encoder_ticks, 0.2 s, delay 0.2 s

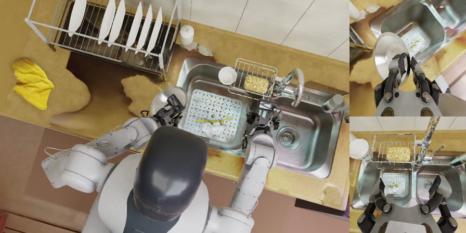R joints -88 -79 93 -126 -76 -3 65, 459 -238 181, 80 14 -59, 16 -99 -1, 121. L joints 94 -63 -56 -134 74 13 -60, 315 58 139, 58 -41 -70, -52 -85 7, 11. Camera 63 -32 1831, 14 6 -99, 38 -92 0
1045,1147,3101,618,1184,2008,2782,121,3119,1329,1408,521,2894,2201,1366,11

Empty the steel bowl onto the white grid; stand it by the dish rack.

1045,1147,3101,618,1184,2008,2782,121,3177,1409,1408,474,2999,2233,1349,0
